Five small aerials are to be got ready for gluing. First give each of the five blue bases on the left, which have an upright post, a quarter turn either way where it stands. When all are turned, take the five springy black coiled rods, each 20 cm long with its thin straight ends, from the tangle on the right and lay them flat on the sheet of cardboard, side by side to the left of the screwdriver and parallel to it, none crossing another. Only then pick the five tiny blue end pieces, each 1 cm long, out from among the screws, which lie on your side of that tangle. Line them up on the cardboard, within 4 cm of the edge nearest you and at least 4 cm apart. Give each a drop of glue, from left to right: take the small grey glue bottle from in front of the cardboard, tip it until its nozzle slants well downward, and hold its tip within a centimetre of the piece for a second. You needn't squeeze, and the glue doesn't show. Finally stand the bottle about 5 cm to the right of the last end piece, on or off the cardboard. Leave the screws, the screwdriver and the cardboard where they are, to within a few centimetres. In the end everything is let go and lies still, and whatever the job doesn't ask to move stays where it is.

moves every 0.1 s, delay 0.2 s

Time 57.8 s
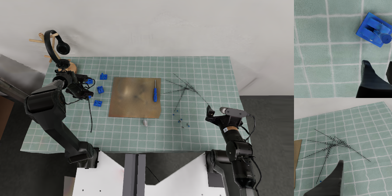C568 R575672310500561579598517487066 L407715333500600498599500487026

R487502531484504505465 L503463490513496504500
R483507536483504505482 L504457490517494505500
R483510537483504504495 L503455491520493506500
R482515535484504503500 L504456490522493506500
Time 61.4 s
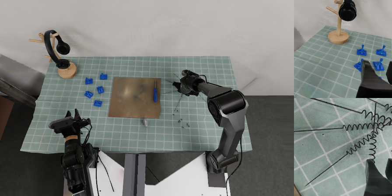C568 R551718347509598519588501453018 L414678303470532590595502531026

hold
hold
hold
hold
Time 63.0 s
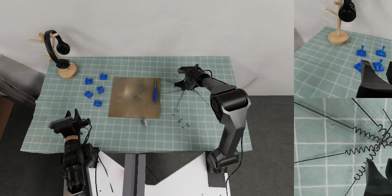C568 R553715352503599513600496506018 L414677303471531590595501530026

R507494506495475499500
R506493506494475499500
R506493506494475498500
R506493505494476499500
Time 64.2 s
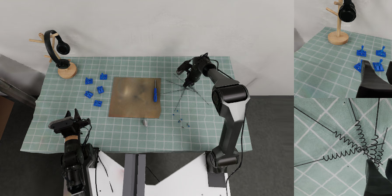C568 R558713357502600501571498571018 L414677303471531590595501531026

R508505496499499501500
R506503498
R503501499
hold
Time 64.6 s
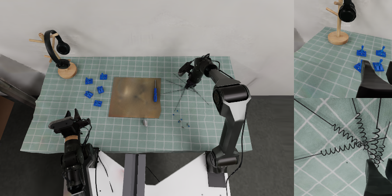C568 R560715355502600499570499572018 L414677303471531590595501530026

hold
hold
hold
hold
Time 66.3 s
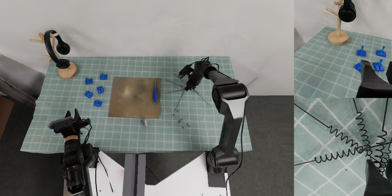C568 R561721355501600500570499571018 L414677303471531590595501530026

R499504498
R498504498499500500489
R499504498499500500489
R498503499
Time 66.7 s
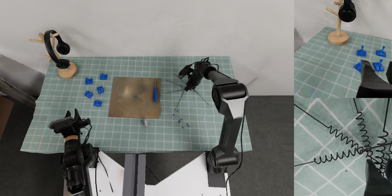C568 R561721355501600500570500571011 L414677303471531590595501530026

R499502499
hold
hold
R499496500
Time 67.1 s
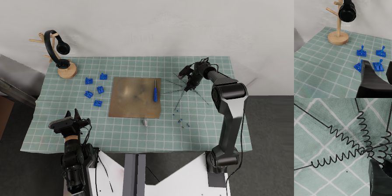C568 R561722355501600499570500571010 L414677303471531590595501530026

R499492500
R499483500
R499475501
R499464501
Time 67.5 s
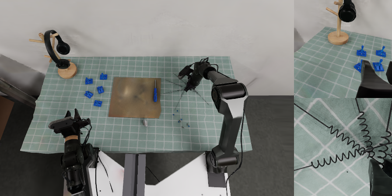C568 R561722355501600499570500571010 L414677303471531590595501530026

R500457501
R501467501
R501480500
R502490500
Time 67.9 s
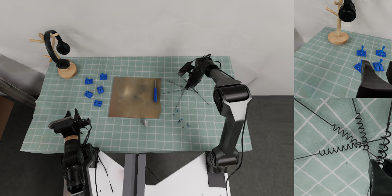C568 R560712356500600500569500572010 L414677303471531590595501530026

R502493500
R502493501
R502493501
R502493501
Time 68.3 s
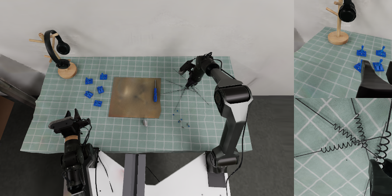C568 R560711355500600499569501572010 L414677303471531590595501530026

R502495501
R502498501
R502499501
hold
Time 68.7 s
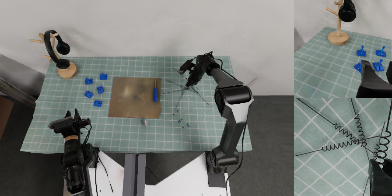C568 R560709355500600500570500572010 L414677303471531590595501530026

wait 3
R488500497499503500500
R476500494499506501500
R464501491498508502500
R457501489498509503500
R454501488497510503500
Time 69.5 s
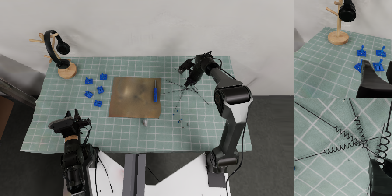C568 R556709355500600499574501567010 L414677303471531590595501530026

R454502487497511503500
R454503487497511503500
R455505486496511503500
R455506486496511503500
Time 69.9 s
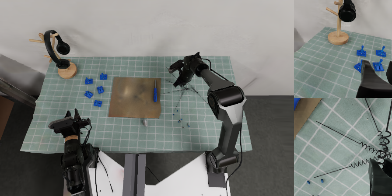C568 R541708353498600499581503558010 L414677303471531590595501530026

R454506486496511503500
R454506486496511503500
R454505486496511503500
R455505485496511503500
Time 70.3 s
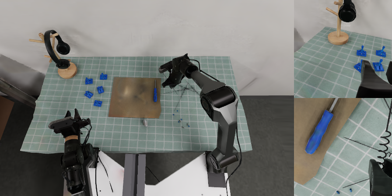C568 R527708350495600497588506548010 L414677303471531590595501530026

R455506485496511503500
R455506485496511503500
R455506485496511503500
R455506484496511502500
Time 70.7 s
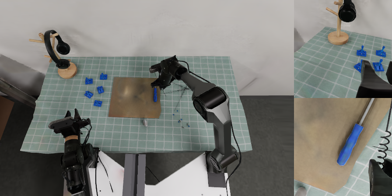C568 R513708347491600496593510536010 L414677303471531590595501530026

R455506484496510502500
R456508484496510502500
R456509484496510502500
R456512484495510502500
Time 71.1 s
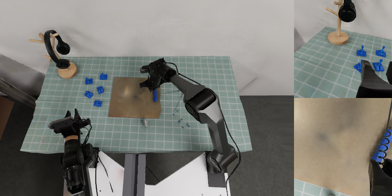C568 R499708345488599496596512525010 L414677303471531590595501530026

R457514484495511503500
R459520484495512503500
R460524485496512503500
R465528486496511502500
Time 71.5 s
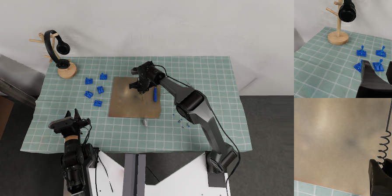C568 R485711342485599495598516512010 L414677303471531590595501530026

R469531488497509502500
R478531490498505501500
R484531494499502502500
R490521496
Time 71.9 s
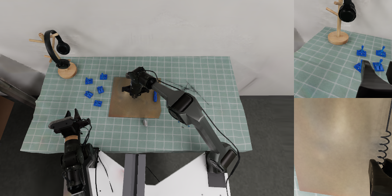C568 R477720339484598493599516500010 L414677303471531590595501530026

R492513497
R494507497500500501508
R495506496499500501508
R495501496499500501506
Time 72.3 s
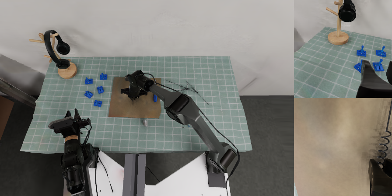C568 R476724339483598494599517499012 L414677303471531590595501530026

R495497496
R499485497
R503476497500500500500
R515472500501503498500
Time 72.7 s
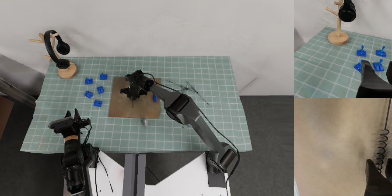C568 R475723339482598494598518499018 L414677303471531590595501530026

R527473504503506497500
R537480507503509495500
R542486511504510495500
R542491512505510496500
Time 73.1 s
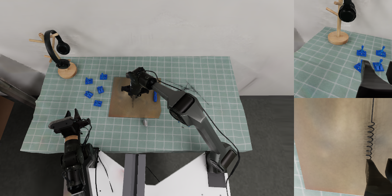C568 R481714338485599496599515495018 L414677303471531590595501530026

R542494512506510496500
R542497511506509497500
R542500510505508497500
R542502510505508497500
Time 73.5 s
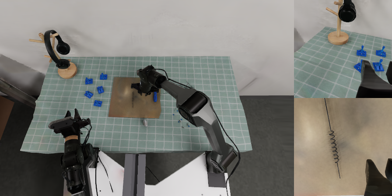C568 R496711341490599501598510484018 L414677303471531590595501530026

R542503510505508497500
R542503509506509497500
R542503509506509496500
R542503509506509496500
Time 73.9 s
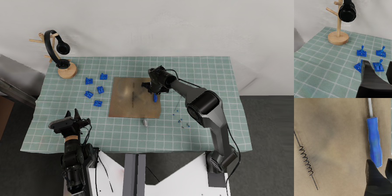C568 R510712342495600506597507476018 L414677303471531590595501530026

R543503509505508496500
R543503509505508497500
R543503509505508497500
R542503509505508497500
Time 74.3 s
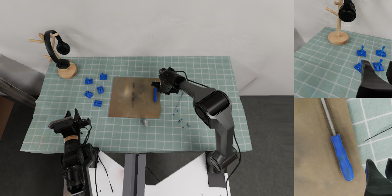C568 R524713344501599511594503466018 L414677303471531590595501530026

R541503508505508496500
R528502506504505497500
R525503504504505498500
R523503504504504498500
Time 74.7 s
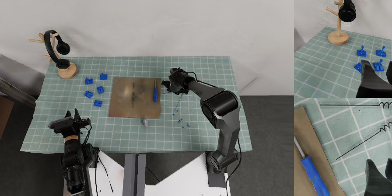C568 R537714346506599515591501458018 L414677303471531590595501530026

R523503504503504498500
R519503503503503498500
R515504501502502499500
R512505500
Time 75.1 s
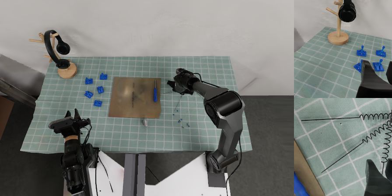C568 R544714346509598517589500454018 L414677303471531590595501530026

R511505500
R510505500
R510504500
R509504500
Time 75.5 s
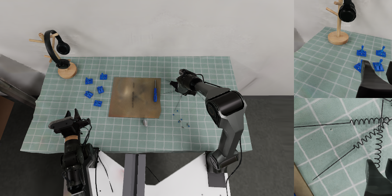C568 R548716346510598518588500452018 L414677303471531590595501530026

R508504500
R506503500
R503501500
R502501500
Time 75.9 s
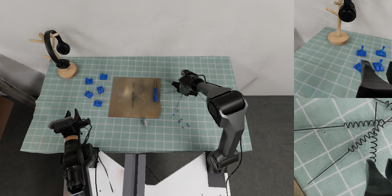C568 R550717346509598518587501451018 L414677303471531590595501530026

hold
hold
hold
hold
hold
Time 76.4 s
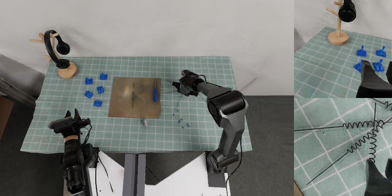C568 R550717346509598518588500452018 L414677303471531590595501530026

hold
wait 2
R500508500
R499515500
R499520499
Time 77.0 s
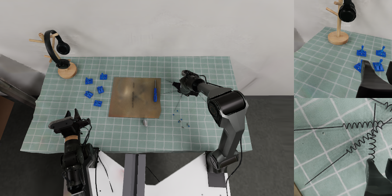C568 R550717346509598519588501453018 L414677303471531590595501530026

R499523498
R499520497
R498516498
R498511498
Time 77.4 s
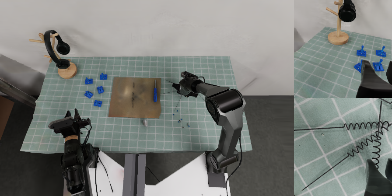C568 R551722346509598520589501454018 L414677303471531590595501530026

R498508497
R498506497
R498506497
R498506497499501500489
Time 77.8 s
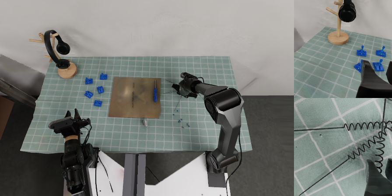C568 R551724347509598520589501454018 L414677303471531590595501530026

R498506497499501500489
R498504497
R499503498
R500503498
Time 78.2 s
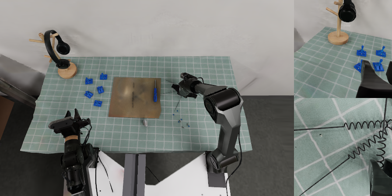C568 R550724346509598520588501453010 L414677303471531590595501530026

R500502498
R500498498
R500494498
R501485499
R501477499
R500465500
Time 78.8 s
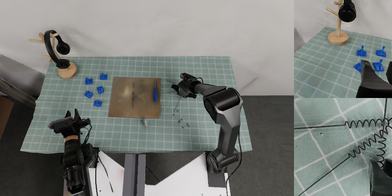C568 R550724346509598520588501453010 L414677303471531590595501530026

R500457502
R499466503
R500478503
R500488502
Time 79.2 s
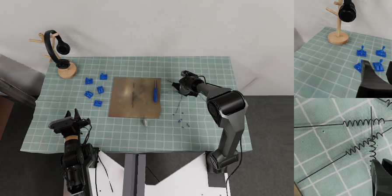C568 R550715346509598519588501453004 L414677303471531590595501530026

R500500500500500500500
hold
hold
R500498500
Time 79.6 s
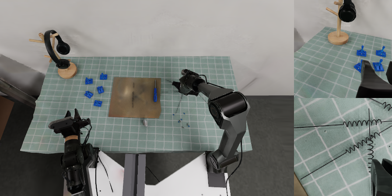C568 R550715345510598518588500453004 L414677303471531590595501530026

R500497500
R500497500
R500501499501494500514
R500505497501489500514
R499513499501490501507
